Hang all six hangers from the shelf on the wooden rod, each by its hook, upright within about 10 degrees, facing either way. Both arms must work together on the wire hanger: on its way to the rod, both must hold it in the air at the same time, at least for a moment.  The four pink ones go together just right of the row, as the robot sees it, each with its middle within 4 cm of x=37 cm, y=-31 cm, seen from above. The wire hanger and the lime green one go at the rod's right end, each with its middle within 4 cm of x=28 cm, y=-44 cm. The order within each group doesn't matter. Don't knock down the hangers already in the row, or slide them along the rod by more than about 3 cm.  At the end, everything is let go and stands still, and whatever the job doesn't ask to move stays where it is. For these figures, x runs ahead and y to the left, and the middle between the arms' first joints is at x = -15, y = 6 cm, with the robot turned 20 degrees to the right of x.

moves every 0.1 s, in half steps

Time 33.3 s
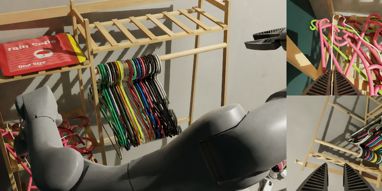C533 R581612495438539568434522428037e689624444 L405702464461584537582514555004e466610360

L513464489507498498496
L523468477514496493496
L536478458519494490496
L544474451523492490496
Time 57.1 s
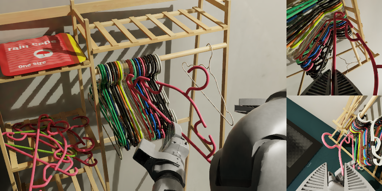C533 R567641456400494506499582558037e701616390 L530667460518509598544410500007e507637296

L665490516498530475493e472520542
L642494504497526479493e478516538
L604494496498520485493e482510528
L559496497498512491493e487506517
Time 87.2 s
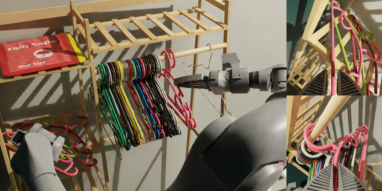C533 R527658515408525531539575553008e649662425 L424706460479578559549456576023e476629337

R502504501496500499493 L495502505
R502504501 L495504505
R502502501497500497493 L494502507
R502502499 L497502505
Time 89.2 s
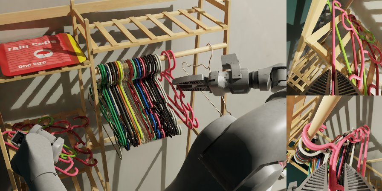C533 R527660515409528530540577550037e648662425 L423707461479578559549456575009e475630339

hold
hold
hold
R526484503 L500484500
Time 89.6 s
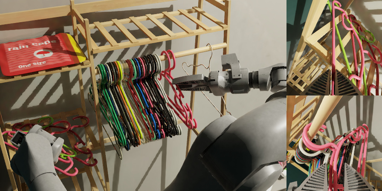C533 R528658516409527530540577551037e649662425 L423707461479578559549456575009e476629338

R551468503 L500468500
R544472472495498503500 L517458490505502497492
R531478452490496506500 L533460476512504495492
R533472436487496509500 L551468453512506493492
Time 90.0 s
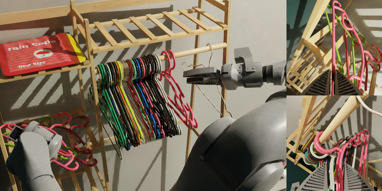C533 R537650512408524529536580548037e654661423 L426698458481575564549451572009e477629331

R541462430485498511500 L564468444515506491492
R548458419482498514500 L572462438515504489492
R551456416481496516500 L582464432515502489492
R552458412479496515500 L584464431515500491492
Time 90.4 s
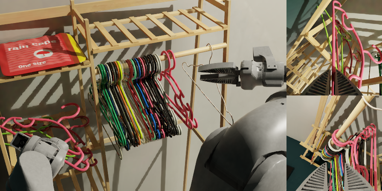C533 R547638498405517526526588540037e662659411 L437686447486566573548440564009e485628312

R552456412480498513500 L588466432513498491492
R553454415480498513500 L589466434513494491492
R552454419479498515500 L587464434511490490492
R552454419479498515500 L587462434511488490492
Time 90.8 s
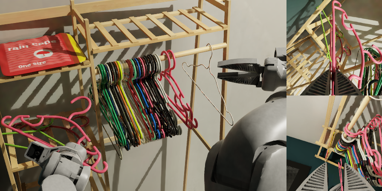C533 R558627482403509523515595528037e670653395 L453675434484559579542432560009e502631295

R553452417481498516500 L583458435510486492492
R553450415481498516500 L583454437510482494492
R553450417479496517500 L581450436509478496492
R546458425482496514500 L568456443507478496492
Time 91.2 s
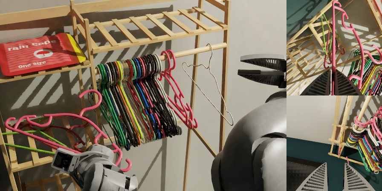C533 R568615467402499521503598517037e674644378 L468664422475554580534427560009e525633283

R539464436485498511500 L555464448503478497492e600470456
R522480462490500506500 L529480468501486498492e553472470
R506496485e507478481 L512498487
R500498494e507490496 L499504496
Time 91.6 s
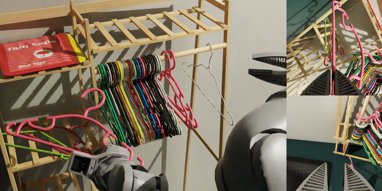C533 R572611461402496521499599512037e675638370 L474661418470554579528426561009e536630278

R501504498 L497500497
hold
hold
hold
hold
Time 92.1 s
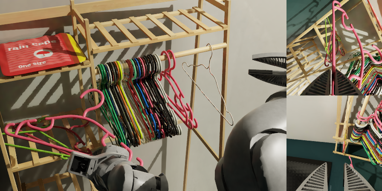C533 R572611461402497521499599512037e676637370 L474661418469554578528426562009e535630278

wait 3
L522494518505506497492e493502502
L582478567514520487492e472510511
L664454617524538477492e444520523
L725426635530550471492e425524534
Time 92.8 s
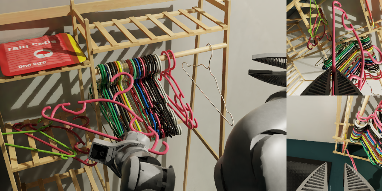C533 R572611461402497521499599512037e676637370 L497655433492546588527416547009e529632281

L767412617530558462492e412522543
L782408577527562460492e409516549
L767416530519558459492e417510549
L729432495510550463492e428504545
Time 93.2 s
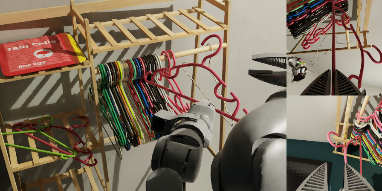C533 R572611461402497521499599512037e676637370 L547640445536528589515404524009e514635289

L671450478505538472492e443500537
L598472480502524484492e463498523
L537490491500510494492e483498510
L508496500
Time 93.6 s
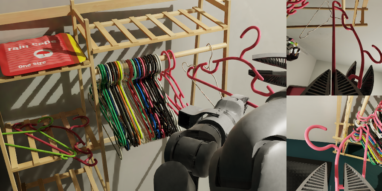C533 R572611461402497521499599512037e676637370 L570633442556520581505402521009e507635294

hold
hold
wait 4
R498500499498498499500e506500508
R493500502497496497500e520498520
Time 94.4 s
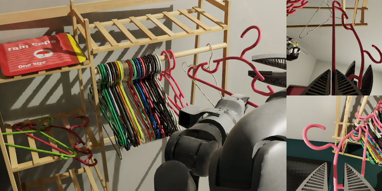C533 R572612461402498520500599511037e676637370 L570632442556520581505402521009e506635295

R493498502497496497500e521496522
R497500503e513498514
hold
R501496502
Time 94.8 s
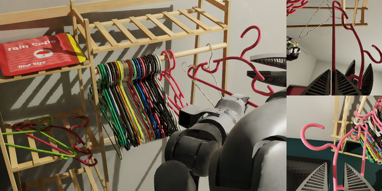C533 R571612461402500519501599510037e679637373 L570632442556520581505402521009e506635295

R501496502
R499496502
hold
hold
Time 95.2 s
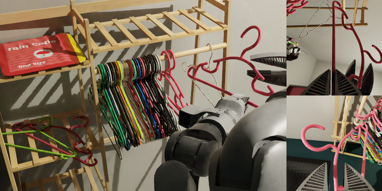C533 R571612461402499519501600510037e679636373 L570632442556520581505402521009e506635295

hold
R500500500500500500463
R500500500500500500463
R500500500500500500485
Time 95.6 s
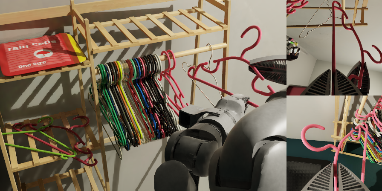C533 R571612461402499519501600510009e679636373 L570632442556520581505402521009e506635295

R500500500500500500492
R500500500500500500492
R500500500500500500492
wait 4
L498502499500500500520
L498502499500500500520
L500500500500500500516
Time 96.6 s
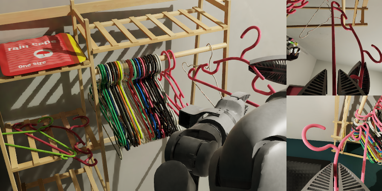C533 R571612461402499519501600510008e679636373 L570633442556520581505402521025e506635295

hold
hold
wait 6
L478502513503496505500e504504501
L422510544509482513500e515518506
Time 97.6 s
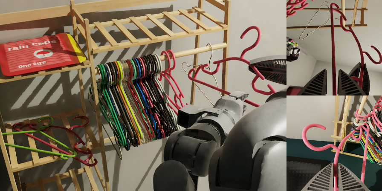C533 R571612461402499519501600510008e679636373 L569633442555520581505402521026e506635295

L347518580517468523500e529536516
L289522596521458530500e538552528
L251526592518450534500e544562538
L243532574515450531500e548564547
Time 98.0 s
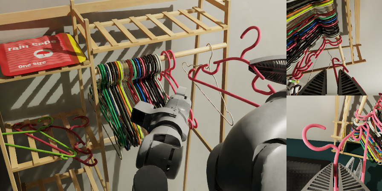C533 R571612461402499519501600510008e679636373 L524640462521518596524404513026e514646301

L259540553509454527500e546560555
L297548534503460519500e539552556
L348542518501470513500e531540547
L411528510498484506500e521524532
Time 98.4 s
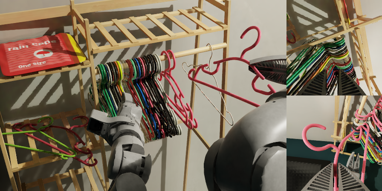C533 R571612461402499519501600510008e679636373 L489649468495517598533407518026e521655309

L466512505499494502500e508512517
L489502501
hold
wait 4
L484512504498498501500e496502507
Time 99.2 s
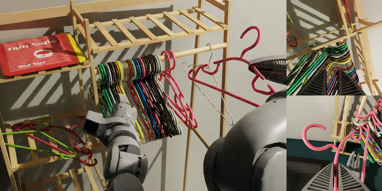C533 R571612461402499519501600510008e679636373 L485650469492517598533408519026e522656311

L449540514491492504500e486506523
L403572524484484506500e471512546
L365600533475478508500e460514568
L334614535471474509500e449512586
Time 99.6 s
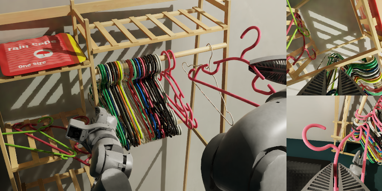C533 R571612461402499519501600510008e679636373 L467665472481528594535412533026e517658319

L320614534466472512500e439506600
L319610527464472511500e435496605
L328594519464474511500e435486607
L342576511464476511500e438476604
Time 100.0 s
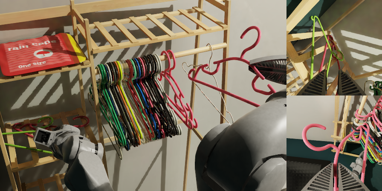C533 R571612461402499519501600510008e679636373 L427693476458552575531431565026e504657341

L366554507466478512500e444470595
L392536501471482509500e453468579
L420518498480488507500e464472559
L452504500488492505500e478480536
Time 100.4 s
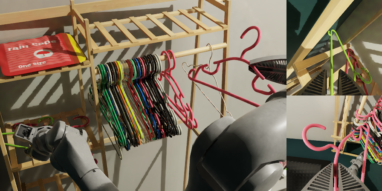C533 R571612461402499519501600510008e679636373 L407701476447562558527447580026e496652355

L483498504495498503500e491490518
L495496503
hold
hold
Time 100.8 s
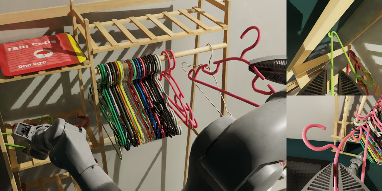C533 R571612461402499519501600510008e679637373 L406700476446562557527448581026e495651356

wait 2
R499502504e501502504
R493512519502502499493e500510515
R485528542504504499493e498522531
R476540562507506498493e494534546
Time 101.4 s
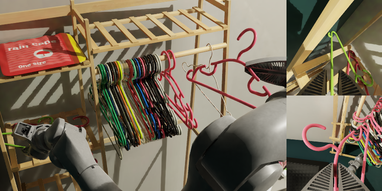C533 R569616466402500520503599511008e679639377 L406700476446562557527448581026e495651357

R468548576511506497493e493540558
R459554586514506495493e490542570
R449560592517508492493e488542578
R442562596521508489493e484540585
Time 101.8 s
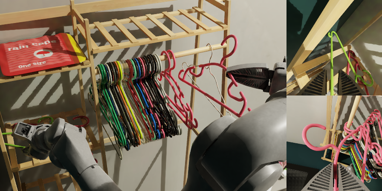C533 R562628480403503525508598519008e677646388 L406700476446562557527448581026e495651357

R436560597526506488493e482538592
R432558596531504485493e483532597
R433552592535502484493e483524597
R435544584538502483493e482516592
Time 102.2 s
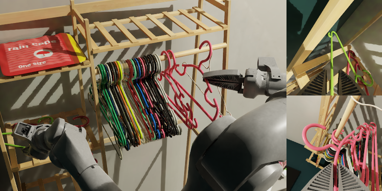C533 R548642498404508528519591537008e674652405 L406700476446562557527448581026e495651357

R439536577538500483493e482510586
R447528567538500483493e484506578
R456522559535500484493e487500567
R463514546530498487493e489498557
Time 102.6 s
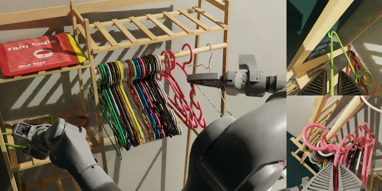C533 R536651511406513531530574560008e671653421 L406700476446562557527448581027e495651357

R474508537523498490493e491498543
R486502523516498496493e493498527
R493498511507500498493e497500512
R498498506
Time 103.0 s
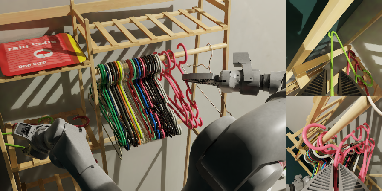C533 R534652514406514531532568566008e670653426 L406700476446562557527448581027e495651357

R498496501
R498496501
R498496501
hold
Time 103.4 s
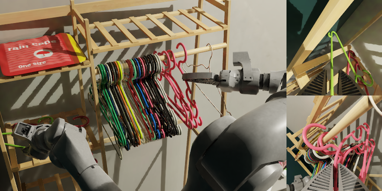C533 R534652515406514531532568566008e670653426 L406700476446562557527448581027e495651357

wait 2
R494504507496500499493 L495508505501500498496
R489508512490500497493 L489514510
R489508512490500497493 L487514509
R492506508490500497493 L489512510
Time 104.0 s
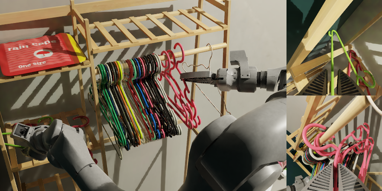C533 R532653517406517531534570562008e668653429 L404703478447562558527448581023e494650358

R494508507490500497493 L489512510
R495508505493500496493 L490510508
R495508503493500496493 L490508506
R496508501492498498493 L492508506
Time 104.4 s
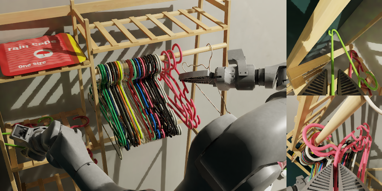C533 R531654518407521529535573559008e667653432 L403705479447562558527448581023e493648360

R498510501494500498493 L492508506
R498510501495500497493 L492506506
R497506497494500498493 L492504506
R498506499494500498493 L492504506
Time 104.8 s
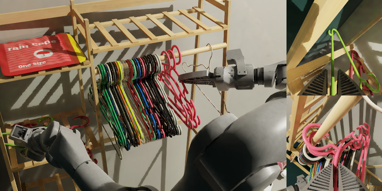C533 R531656518407524529536574556008e667653433 L402706480447562557526448581023e492647362

R499508498 L493504504
R498506499 L495504503
R501506498496500499493 L495504503
R501506498 L495504503
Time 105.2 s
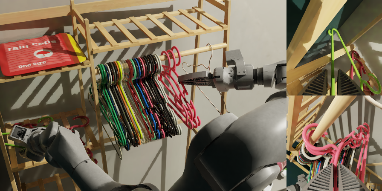C533 R530657518407525528537575555008e666653434 L401707481447562558526448581023e491647363

R500506500496500499493 L495502503
R500506500 L495502503
R501506498496500499493 L497502503
R501506498 L497502503
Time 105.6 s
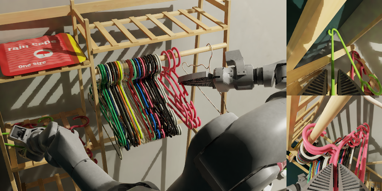C533 R531658518408526528538576553008e666653434 L400708482447562557526448581023e491646364

R501506498496500499493 L497504503
R501506498 L495504503
R501506498496500499493 L495504503
R501508498 L497502503
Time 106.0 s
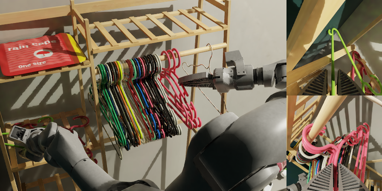C533 R531658517408527527538577552008e666653434 L400708482447562558526448581023e490645364

R500506500497500497493 L497502503
R501506498 L497502503
R501504498 L497502503
hold
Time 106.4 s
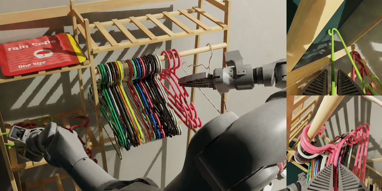C533 R531659517408529527539577551008e666652435 L399709483447562557526448581023e490645365

hold
hold
hold
hold
hold
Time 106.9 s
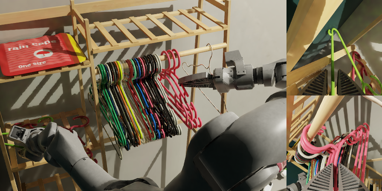C533 R531659517408529527539577551008e666652435 L399709483447562557526448581023e490645365

R501502498498500499531 L500500500498498499477
R501502498498500499531 L500500500498498499477
R500502500500500500522 L500500500500500500492
L499500498500500500492
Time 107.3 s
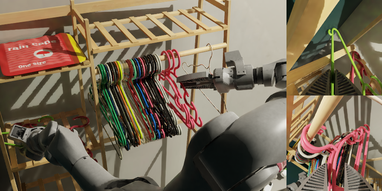C533 R531659517408529527539577551037e666652435 L399709483447562557526448581008e490645366

L499502498500500500492
hold
hold
hold
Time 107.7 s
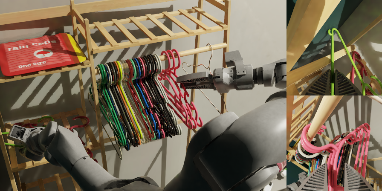C533 R531659517408529527539577551037e666652435 L399709483447562557526448581008e490645366

hold
R524486502 L501484498
R549470502 L500468500
R540464481499498504500 L515458491506504500492
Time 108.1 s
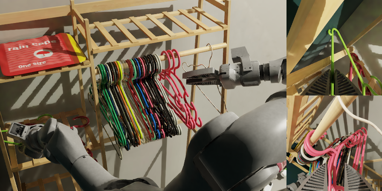C533 R537655518408528528539577551037e670651433 L399704483447562558527447581008e490646363

R523470460498496508500 L529458483511510499492
R520462447499498512500 L544458466515514498492
R524454440500498516500 L552450460519514499492
R530448433501498519500 L561444456521514499492
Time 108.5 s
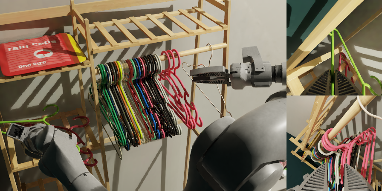C533 R541646508405519526530580552037e674650424 L407693476452554569532437571008e495651350

R534448434502500517500 L568440454523516498492
R534448432500500516500 L566438451523514498492
R534446432502500517500 L566438451523512498492
R534446434502500517500 L568438452524510496492
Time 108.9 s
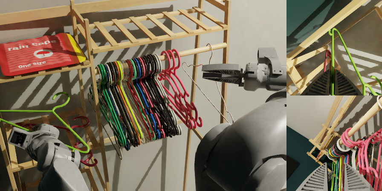C533 R548634494403507525520582553037e678649407 L419679467459541582537425555008e504655333

R534446434501500519500 L568438452524508496492
R536446435501500519500 L570438454524506496492
R537444437502500517500 L568438452526504496492
R535444437502500517500 L568436452526502494492
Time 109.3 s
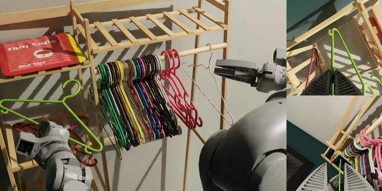C533 R555622480403493524508583555037e679645390 L431665457463526589537416539008e516658321

R535446437502500517500 L564436451525500492492
R535446437502500517500 L563434450527496492492
R535444437502500517500 L561432450527494492492
R535444437502500517500 L559432447527492492492
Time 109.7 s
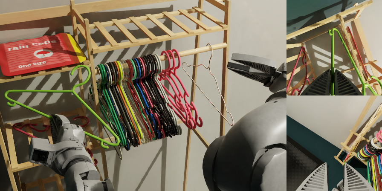C533 R561610466405480522496583556037e677638373 L444650448461510592532408524008e533659313

R536446439500500516500 L558430445527490492492
R532454448500502515500 L550440451523490491492
R526460455501502511500 L540450457519490490492
R515476475500500506500 L523472475512494493492
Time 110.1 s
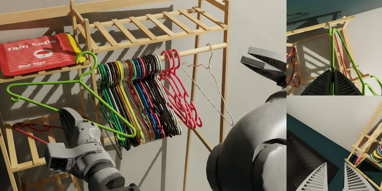C533 R567601456407471522488582556037e674630360 L453639440456499590527404512008e550657309

R506494493 L508490492
L502496499
L504494501
L504494501
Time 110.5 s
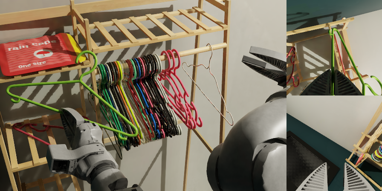C533 R567601455407471522487582556037e674629360 L453639439455499589526404511008e552657309

L502496501
hold
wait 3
L511490513502504501492e492500500
L545462549509514504492e473504501
